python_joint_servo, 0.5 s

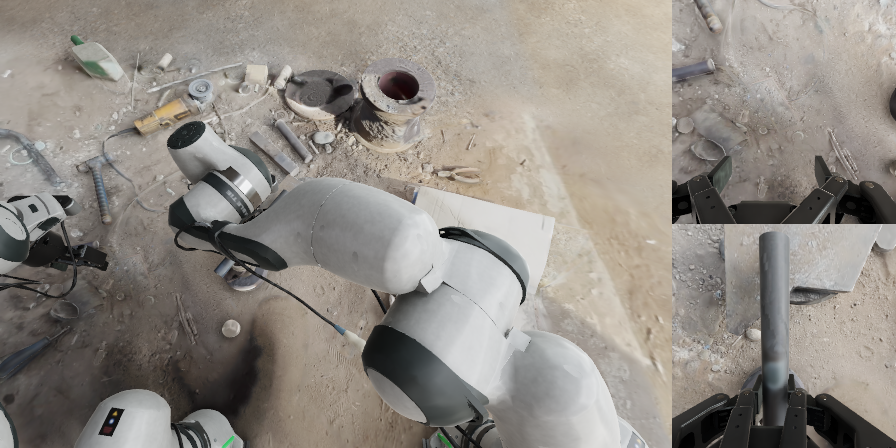R joints 39 42 11 -77 -10 113 86, 481 210 145, -5 -10 -99, -56 -82 11, 28. L joints 82 -11 -46 -143 -11 134 43, 370 569 200, 0 -1 -100, -1 -100 1, 88. Camera 150 3 893, 42 -1 -91, -1 -100 0
right.servo_j([0.688, 0.740, 0.200, -1.350, -0.170, 1.965, 1.504])
right.gripper.move(0.028)
left.servo_j([1.424, -0.184, -0.806, -2.494, -0.185, 2.347, 0.751])
left.gripper.move(0.088)

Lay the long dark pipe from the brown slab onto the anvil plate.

right.servo_j([0.688, 0.753, 0.198, -1.355, -0.174, 1.985, 1.506])
right.gripper.move(0.000)
left.gripper.move(0.089)
